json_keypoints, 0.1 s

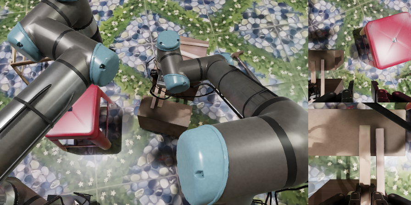R 553 -53 278, -1 0 -100, 22 97 0, 17. L 503 178 523, 0 1 -100, 22 98 1, 34. Camera 124 -25 1156, 36 2 -93, 3 -100 -1
{"right": {"points": [553.2, -52.6, 397.8, 548.4, -70.9, 277.8, 556.7, -34.8, 277.7]}, "left": {"points": [503.1, 177.0, 642.6, 509.0, 204.2, 522.8, 497.4, 151.7, 522.4]}}

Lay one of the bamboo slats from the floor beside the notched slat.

{"right": {"points": [552.3, -51.6, 379.5, 548.9, -63.1, 259.6, 554.1, -40.6, 259.5]}}
